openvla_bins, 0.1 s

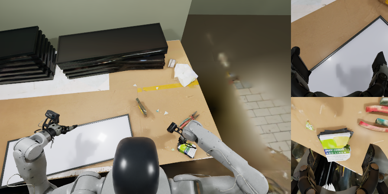R 262 292 1013, -1 44 90, 63 -70 34, 98. L -483 151 904, 33 -40 85, 92 34 -20, 121. Camera 1129, 0 -46 -89

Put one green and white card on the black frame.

137 136 127 128 127 125 208 128 128 128 128 128 128 255
